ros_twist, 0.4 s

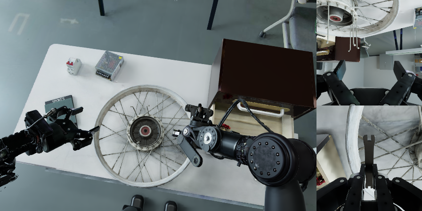R 375 -84 113, 22 -1 -97, 6 100 1, 13. L 344 257 245, 68 -51 -53, 59 81 -1, 87. Camera 155 -5 950, 36 7 -93, 18 -98 0

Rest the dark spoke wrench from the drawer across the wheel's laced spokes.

right_twist: {linear: {x: -0.001, y: 0.002, z: -0.070}, angular: {x: 0.00, y: 0.00, z: 0.00}}
right_gripper: {position: 0.000}
left_twist: {linear: {x: 0.000, y: 0.000, z: 0.000}, angular: {x: 0.00, y: 0.00, z: 0.00}}
left_gripper: {position: 0.087}
